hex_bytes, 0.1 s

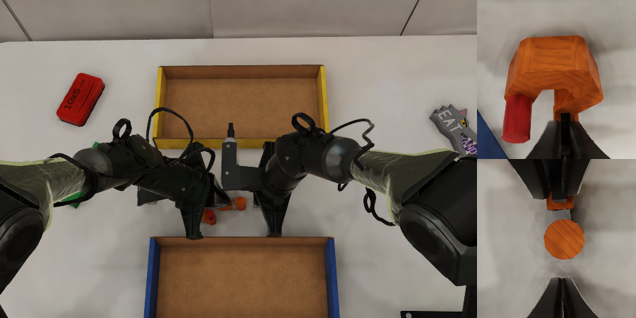R 20 833 277, -24 97 -2, -2 2 100, 0. L -51 812 275, 54 84 1, -2 0 100, 5. Camera 857, -2 92 40, 100 2 0

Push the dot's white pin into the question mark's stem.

800800800800800800FFF800800800800800800FFF
